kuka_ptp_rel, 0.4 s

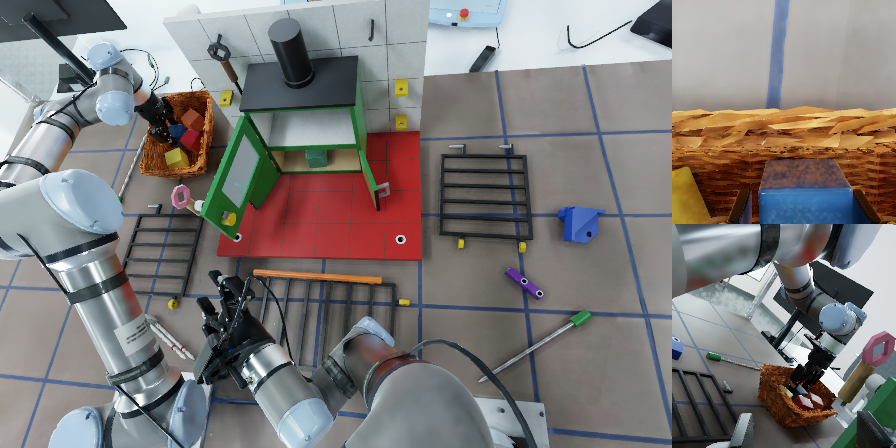R joints 141 -66 136 -244 -93 -35, 282 155 277, 67 73 -11, 65 -51 56, 64. L joints -72 -143 -55 -70 90 -76, 812 512 45, 0 0 -100, 99 11 0, 61. Camera 160 -198 895, 37 18 -91, 7 -98 -16

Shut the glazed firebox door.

L: PTP_REL {A1 -0.02, A2 2.33, A3 4.17, A4 -6.72, A5 0.10, A6 -0.02}
L: GRIP(60.4)
